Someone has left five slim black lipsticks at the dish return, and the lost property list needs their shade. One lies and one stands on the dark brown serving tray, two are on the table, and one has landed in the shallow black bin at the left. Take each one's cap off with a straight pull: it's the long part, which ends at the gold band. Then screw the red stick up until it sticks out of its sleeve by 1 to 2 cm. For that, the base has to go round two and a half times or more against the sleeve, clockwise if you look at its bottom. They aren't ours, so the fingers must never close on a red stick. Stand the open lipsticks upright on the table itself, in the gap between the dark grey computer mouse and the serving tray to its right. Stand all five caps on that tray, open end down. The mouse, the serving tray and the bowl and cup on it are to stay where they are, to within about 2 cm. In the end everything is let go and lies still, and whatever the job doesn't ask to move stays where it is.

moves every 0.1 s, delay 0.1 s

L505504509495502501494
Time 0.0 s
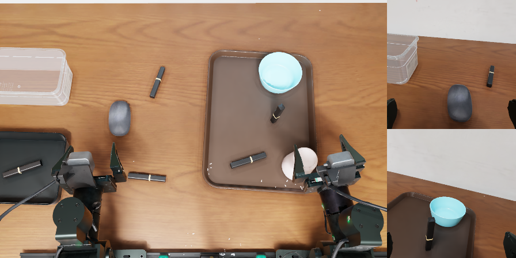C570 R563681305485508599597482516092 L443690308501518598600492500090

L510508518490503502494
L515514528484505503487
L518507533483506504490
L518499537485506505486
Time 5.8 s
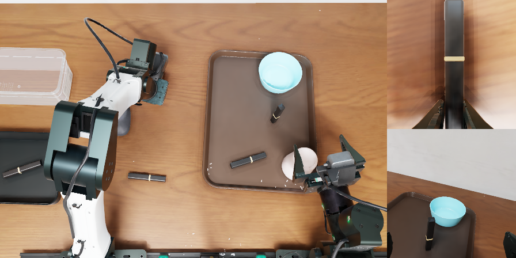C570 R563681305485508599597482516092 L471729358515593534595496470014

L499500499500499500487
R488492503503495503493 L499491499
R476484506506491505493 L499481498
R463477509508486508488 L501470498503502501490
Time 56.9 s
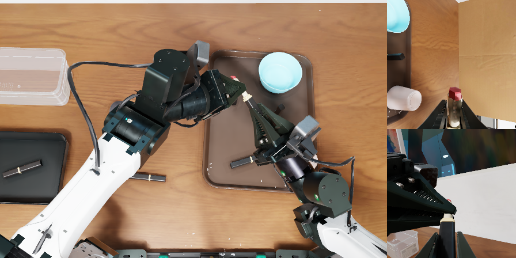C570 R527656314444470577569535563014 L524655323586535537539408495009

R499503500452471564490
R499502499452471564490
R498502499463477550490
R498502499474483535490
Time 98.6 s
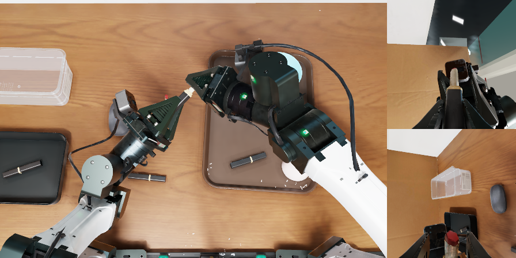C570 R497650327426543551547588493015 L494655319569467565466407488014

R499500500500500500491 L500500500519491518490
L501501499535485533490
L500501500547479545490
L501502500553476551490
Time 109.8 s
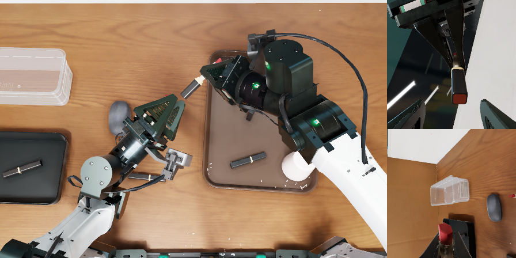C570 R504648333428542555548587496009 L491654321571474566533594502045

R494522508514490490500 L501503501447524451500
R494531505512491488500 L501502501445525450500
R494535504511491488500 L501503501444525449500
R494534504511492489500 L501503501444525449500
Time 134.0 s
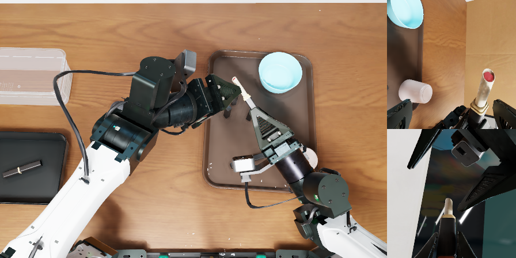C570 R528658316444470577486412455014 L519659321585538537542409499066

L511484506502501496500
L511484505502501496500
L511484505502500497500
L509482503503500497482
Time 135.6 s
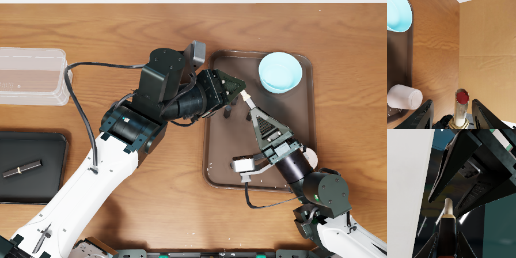C570 R528658316444470577487411456014 L523656324586535537538408497031

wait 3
R499500501499499501490 L499499499500500500475
R499500501498499503490 L499499499500500500475
R500500501485491520490 L499500499501500500490
R501498500473484537490 L499501500
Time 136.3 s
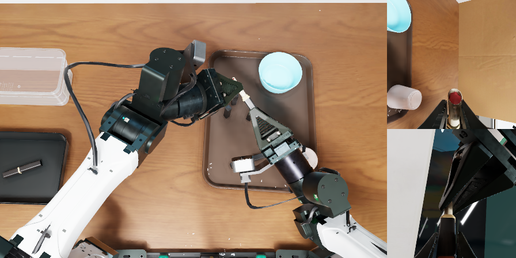C570 R528659316444470577491409459014 L523655324586534537538408497009

R500498500463479551490
R501498500458476557490
R501498501456475561490
R501498500454474562490
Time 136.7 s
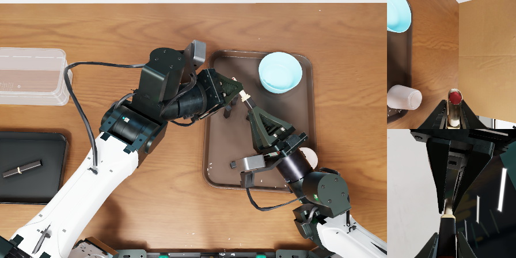C570 R527659315444471577544410498014 L523655324586535537538408497009

R501498501454474563490
R501498500453473564490
R501498501453473564490
R501498501453473564490
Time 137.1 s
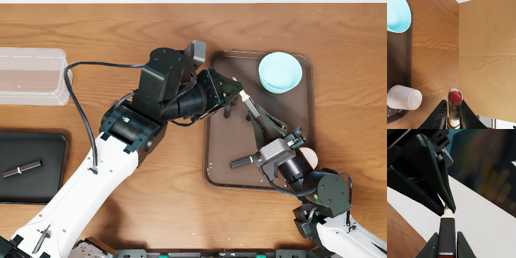C570 R526658314443471577581461545014 L523655324586534537538408497009

R501498501453473563490 L499502499
R501499501454473563490 L499502499
R501498500454473563490 L499502499
R500499500453473563490 L500502500
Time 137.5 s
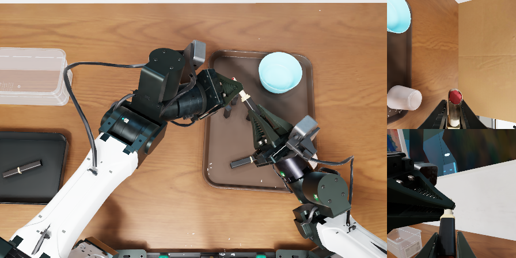C570 R526656313443471577567537564014 L523655323586534538538408496009

R500499500453473563490 L500503500
R501499501453473563490 L500502500
R502499501453474563490 L500503500
R501499501453474563490 L500502500
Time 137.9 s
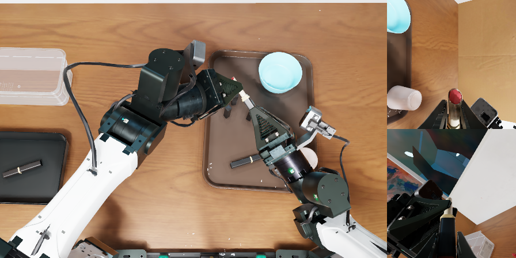C570 R527655314443470576511589543014 L523655323586534538538408496009

R501499501464480548490 L500503500
R501499501475486534490 L500502500
R501499501500500501490 L500502500499500501522
R501499501519512474490 L500502500499500501522
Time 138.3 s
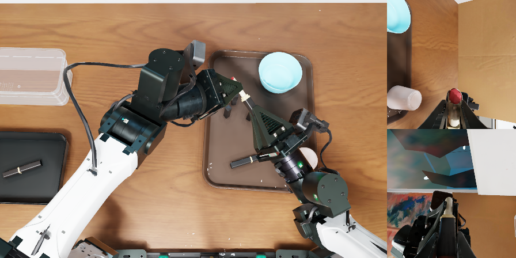C570 R528655314442470576471594515014 L523655323586534538538408496017

R501499501534520454490 L500502500499500500513
R501499501542525444490
R501499501546527438490
R502499501548528436490
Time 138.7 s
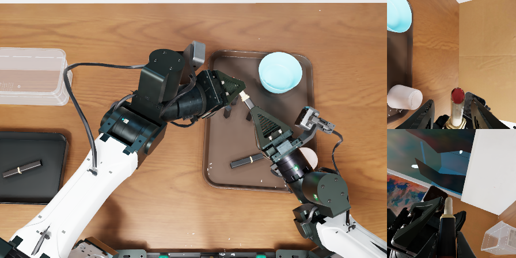C570 R527656314442471576519586547014 L523656323586535537538408497030

R502499501549529434490
R502499501549529434490
R502498501550529434490
R502498501550529434490
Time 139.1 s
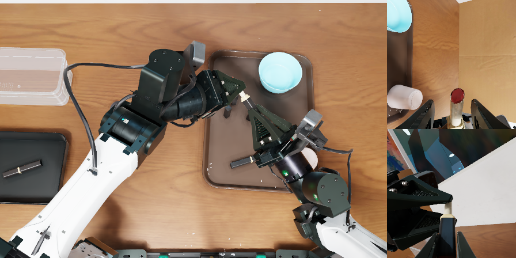C570 R526657313443471577571530564014 L523656323586535537538408497030

R502498501550529434490
R502498501550529434490
R502498501550529434490
R502498501550529434490
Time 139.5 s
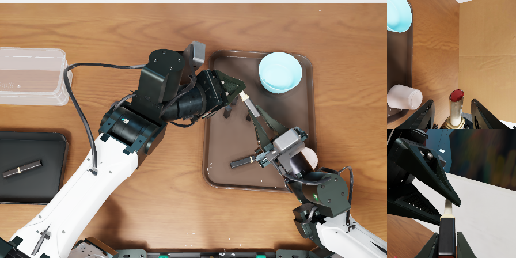C570 R526658314443471577579454541014 L523656323586535537538408497030

R502498501549529434490
R502498501549529434490
R502498500550529434490
R501497500550528434490
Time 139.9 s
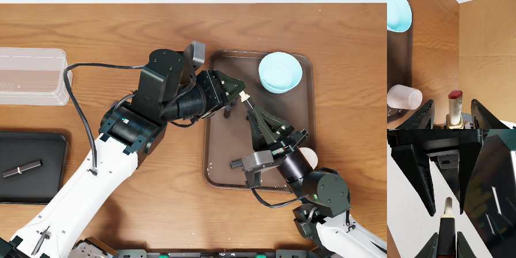C570 R527659315443471577536407491014 L523656323586535537538408497030

R501497500538522449490 L500500500500501500489
R501497500527516464490 L500500500500501500489
R501497500503502497490 L500500500500501500482
R501497500484490524490 L501500500500501500487
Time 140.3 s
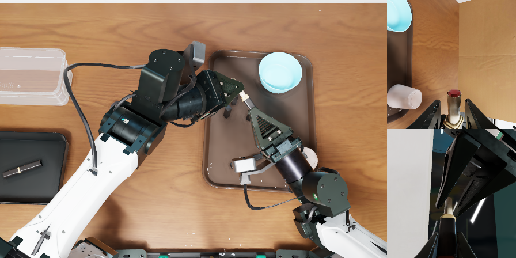C570 R528659316444471577496408462014 L523656323586534537538408497011

R501497500469482544490 L501500500500500500495
R501497500461477554490
R501497500457475559490
R501497500455474562490
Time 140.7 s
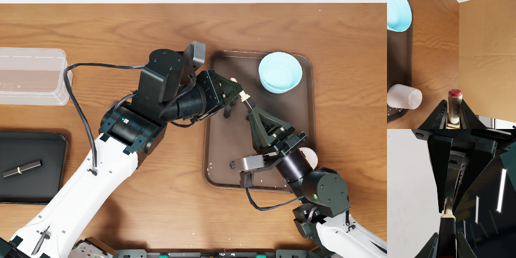C570 R527659315444471577549413503014 L523656323586535537538408497009

R501497500454474563490
R501497500453473564490
R502497500453473564490
R502497500453473565490
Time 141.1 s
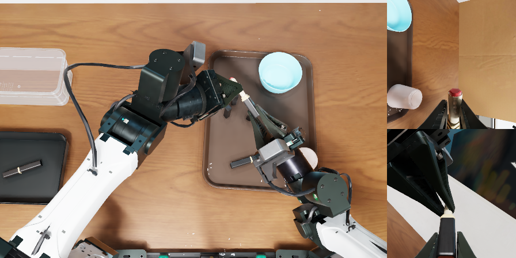C570 R526659314443471577580460544014 L523656323586535537538408497009

R501497499453473565490
R501497499453473564490
R501497500454473564490
R501497500454473564490
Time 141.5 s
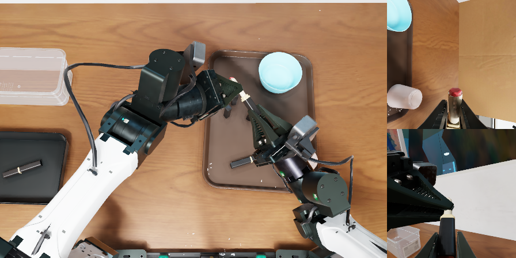C570 R526657314443471577563545563014 L523656323586535537538408497009

R501497500454473564490
R501497500454473564490
R501497500454473564490
R501497500454473564490
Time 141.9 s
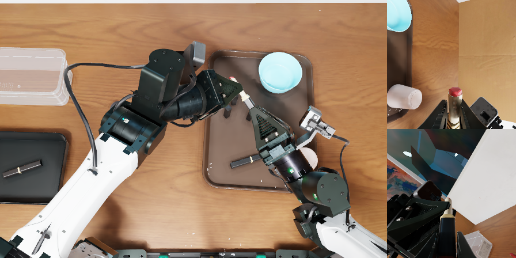C570 R527656314443471577512589543014 L523656323586534537538408497009

R501497500465479549490
R501497500476486534490
R501497500500500501490 L500499500500500501522
R501497500521511474490 L500499500500500501522
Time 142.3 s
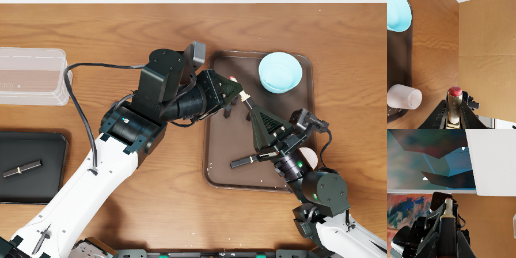C570 R528656315443471577471595515014 L523656323586535537538408497017

R501497499536520454490 L500498500501500500513
R501498500543525442490 L500495500
R501500501546527437490 L500496500
R501499500549528434490 L500496500
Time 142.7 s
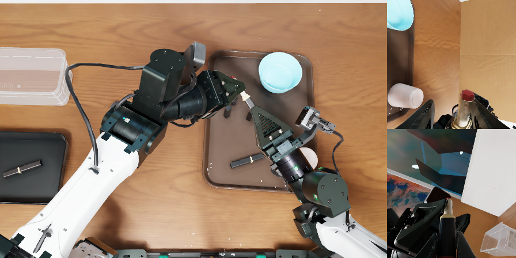C570 R527656314443470576520586548014 L523657323586535537539408498030

R501498500550529433490 L500496500
R501498500550529432490 L500496500
R501498500550529432490 L499496500
R501498500551529432490 L499497500
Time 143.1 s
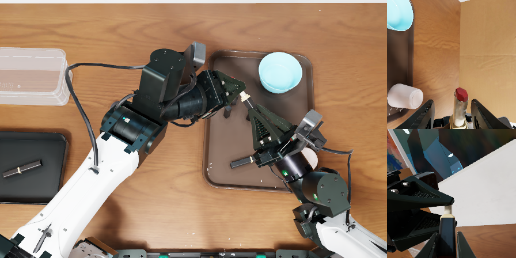C570 R526657314443472577572527564014 L523656323586535537539408498030

R502496500551529433490 L499497500
R502497500551529433490 L499497500
R502497500551529433490 L499497499
R501497500551529433490 L499497499
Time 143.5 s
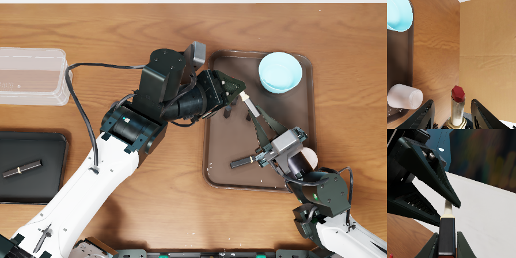C570 R526659314443471577578450538014 L523656323586535537538408498030

R501498500550529433490 L500498499
R501498500550529433490 L500498500
R501498500550529433490
R501498500550529432490
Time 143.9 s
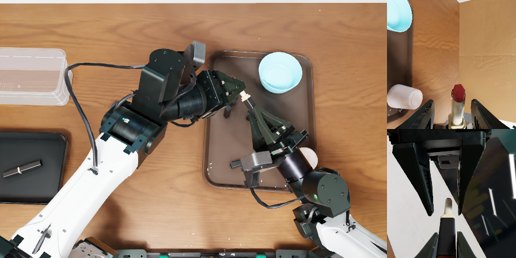C570 R527659315444470577524405481014 L523656323586535537538408497030

R500498499537521451490
R500498499523513469490
R500498499512507484490
R501498500507504491490
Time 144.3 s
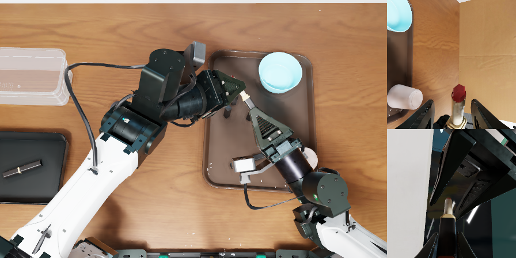C570 R528659316444470577491409458014 L523656323586535537538408497030

R501498500504502495490
R501498500503501497490
R501498500
R501498500
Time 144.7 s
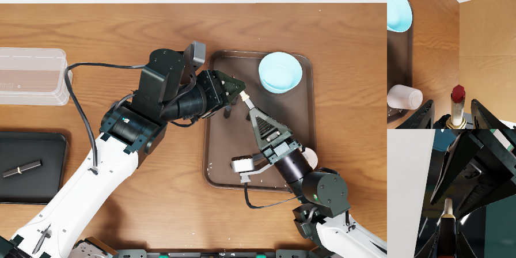C570 R528659316444470577487411456014 L523656323586535537538408497030

R501498500
R500498500
hold
hold
R500499500499499502490 L500500500500500500477
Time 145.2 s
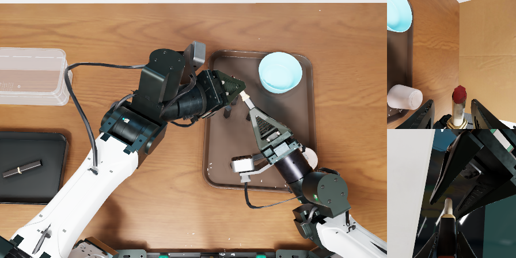C570 R528659316444470577486411456014 L523656323586535537538408497030

R500499500498499503490 L500500500500500500477
R500499500485491521490 L500499500500500500490
R501498500472484538490
R501498500462479552490
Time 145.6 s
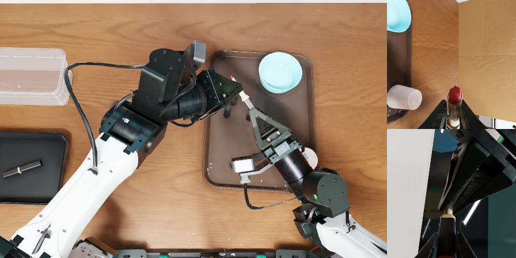C570 R528659316443470577501407464014 L523656323586534537538408497009

R501498500457476559490
R501498500455474562490
R501498500453473564490
R500498500453473565490
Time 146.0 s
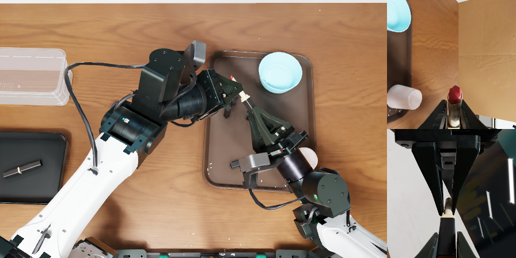C570 R526659315443471577556417510014 L523656323586534537538408496009

R500498500453473565490
R500498500452473565490
R501498500452473565490
R501498500452473565490
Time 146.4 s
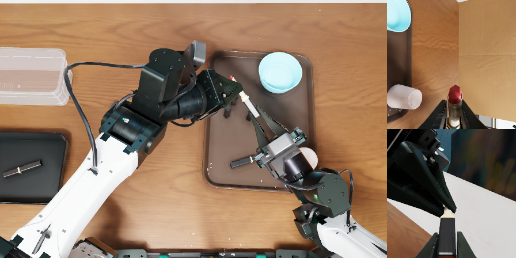C570 R526658314443471577582487556014 L523655323586534537538408497009

R500498501453473566490
R500498501453473565490
R500499501452473565490
R500499501452473565490
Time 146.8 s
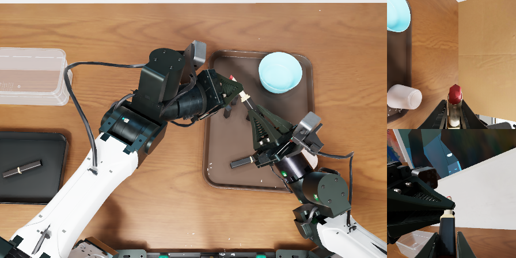C570 R526656313443471577558552563014 L523655323587534537538408496009

R500499501452473565490
R500499501463479551490
R500499501474485536490
R500499501498499503490 L499502500499500500522
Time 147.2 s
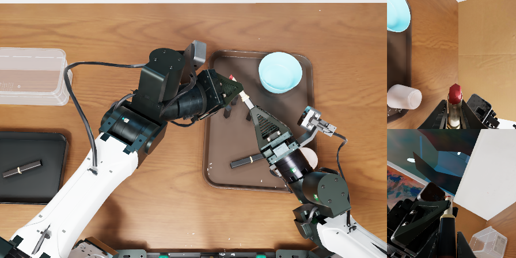C570 R527655314442471576507591541014 L523655323587534537538408496009

R500499501518511476490 L499502500499500500522
R500499501533519456490 L500502500499500500513
R500499501541524445490
R500499501545526440490
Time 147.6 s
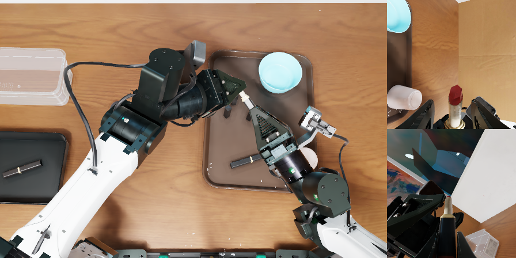C570 R526656313442471576544568559014 L523655323586534537538408496030

R500499501547527437490
R500499501548527436490
R500499501548528436490
R500499501548528435490
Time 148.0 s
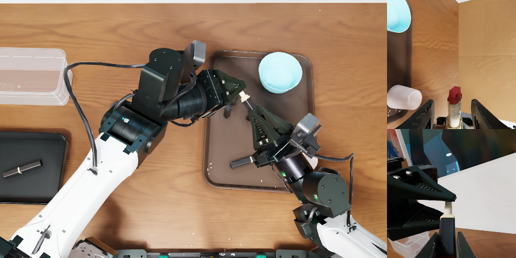C570 R526657313443471577578509562014 L523655323586534537538408497030

R501499501548528435490
R501499501549528435490
R500499501548528436490
R500500501548528436490
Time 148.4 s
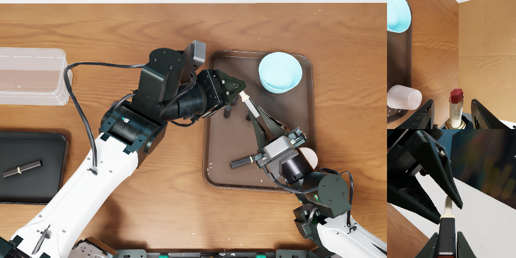C570 R526658314443471577571436529014 L523655323586534537538408497030

R500500501548528436490
R501500501548528435490
R500502502547528435490
R500501501536522450490 L500501500500500500488
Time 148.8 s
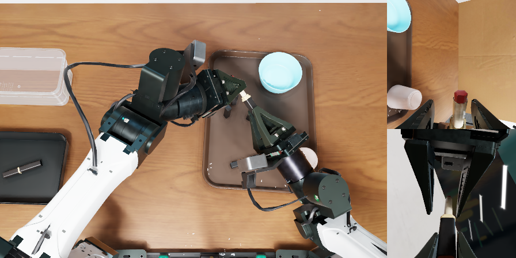C570 R527658315443470577519405476014 L523655323586534537538408497030

R500501501525515465490 L500501500500500500488
R500501501501501498490 L500501500500500500482
R500500501481490525490 L500501500500500500488
R500500501467481545490
